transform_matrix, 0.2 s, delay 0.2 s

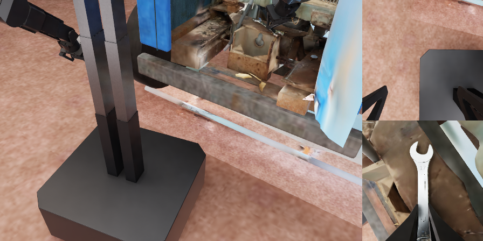R 420 -473 20, 35 36 -86, 71 -70 -1, 14. L 197 282 -178, 38 1 -92, 1 -100 0, 99. Base. Camera -838 -608 561, 71 29 -64, 37 -93 0
right matrix: 0.609 0.712 0.350 0.420 0.612 -0.702 0.365 -0.473 0.505 -0.008 -0.863 0.020; gripper: 0.014
left matrix: 0.924 0.007 0.381 0.197 0.005 -1.000 0.007 0.282 0.381 -0.004 -0.924 -0.178; gripper: 0.099
base: 0.000 0.000 0.000

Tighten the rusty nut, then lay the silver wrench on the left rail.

right matrix: 0.589 0.735 0.337 0.402 0.627 -0.678 0.382 -0.510 0.509 -0.014 -0.860 0.021; gripper: 0.000
left matrix: 0.924 0.007 0.382 0.197 0.005 -1.000 0.006 0.282 0.382 -0.004 -0.924 -0.178
